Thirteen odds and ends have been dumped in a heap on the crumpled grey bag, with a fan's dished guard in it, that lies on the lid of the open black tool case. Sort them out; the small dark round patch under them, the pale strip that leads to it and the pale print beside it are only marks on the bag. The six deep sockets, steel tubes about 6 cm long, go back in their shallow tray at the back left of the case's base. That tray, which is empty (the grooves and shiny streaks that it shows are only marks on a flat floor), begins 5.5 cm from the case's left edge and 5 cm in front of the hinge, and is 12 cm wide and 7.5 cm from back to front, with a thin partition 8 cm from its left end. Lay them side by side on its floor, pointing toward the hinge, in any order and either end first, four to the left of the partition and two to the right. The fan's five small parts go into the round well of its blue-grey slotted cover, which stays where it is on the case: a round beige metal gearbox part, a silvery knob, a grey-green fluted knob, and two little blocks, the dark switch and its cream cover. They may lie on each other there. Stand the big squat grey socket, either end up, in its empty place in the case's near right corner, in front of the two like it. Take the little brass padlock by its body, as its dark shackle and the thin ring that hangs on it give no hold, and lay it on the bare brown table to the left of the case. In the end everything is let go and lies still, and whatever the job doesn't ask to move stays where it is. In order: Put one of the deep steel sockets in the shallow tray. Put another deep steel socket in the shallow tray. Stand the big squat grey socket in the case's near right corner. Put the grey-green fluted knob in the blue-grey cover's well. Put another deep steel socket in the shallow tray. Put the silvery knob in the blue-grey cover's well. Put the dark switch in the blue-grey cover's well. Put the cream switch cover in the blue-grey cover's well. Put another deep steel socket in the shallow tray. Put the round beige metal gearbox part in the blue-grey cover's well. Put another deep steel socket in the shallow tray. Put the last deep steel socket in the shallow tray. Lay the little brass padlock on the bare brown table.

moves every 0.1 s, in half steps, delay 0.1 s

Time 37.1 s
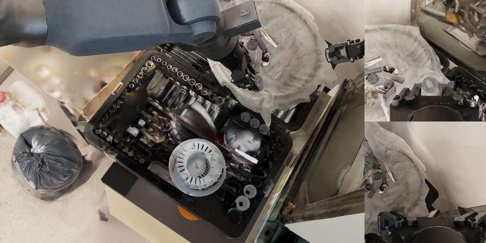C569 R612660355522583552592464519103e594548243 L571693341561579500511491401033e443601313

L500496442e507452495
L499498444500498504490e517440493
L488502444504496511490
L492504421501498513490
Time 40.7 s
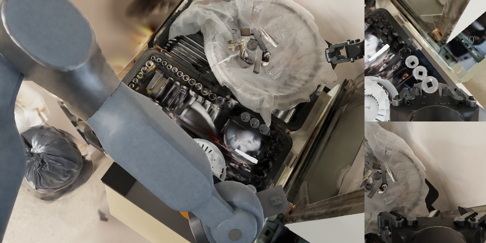C569 R612660355522583552592464519103e594548243 L563713272531594512532501405033e468604312

hold
hold
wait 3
L502510499500498496490
L503516501503498490490
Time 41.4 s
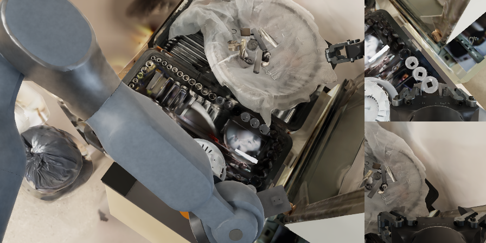C569 R612660355522583552592464519103e594548243 L565713273533594513532501405033e468606312

L496522495501500493490
L495516493e482540503
L497512497e484540502
L499512496
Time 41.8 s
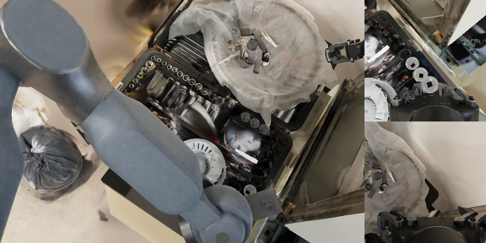C569 R612660355522583552592464519103e594548243 L564716272536592513532501405033e466610312

L500508500
L500510500
L497512499
L497510497
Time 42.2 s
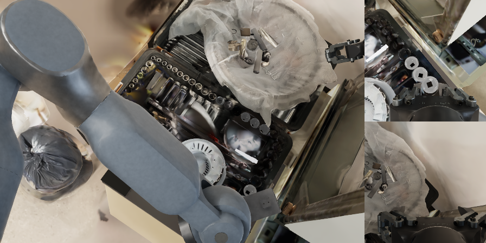C569 R612660355522583552592464519103e594548243 L565717273536592514532501405033e465613312

L495510498
L494510496
L494508496
L494508496
L494508496
L495508498
L495508498
L495508498
L495508498
L495508498
L495508498
L495508498
L492496497500500504490
L490484496497500508490
L495490498
